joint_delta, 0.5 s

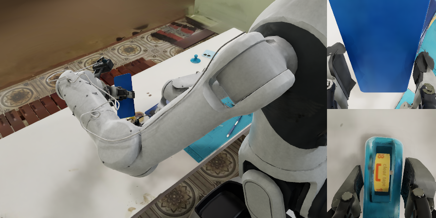R joints -52 -109 25 -53 -74 -29 41, 278 317 48, -3 70 -72, 100 4 1, 48. L joints 52 -44 -61 -74 8 -43 -65, 466 255 149, 19 -71 -68, -72 -57 40, 73. Camera -206 626 812, 55 -46 -69, -64 -77 0

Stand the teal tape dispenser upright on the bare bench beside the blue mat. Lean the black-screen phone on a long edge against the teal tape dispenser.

R531486458546532504472457 L499502504500500500503459
